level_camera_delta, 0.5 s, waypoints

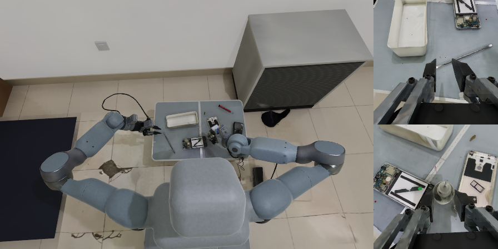R 130 1140 427, -35 82 46, 80 1 60, 30. L -179 1127 450, 71 70 9, 12 0 -99, 25. Camera 1202, -1 92 40, 100 1 0

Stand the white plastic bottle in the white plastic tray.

R379457583500544499490 L500500500500500500501
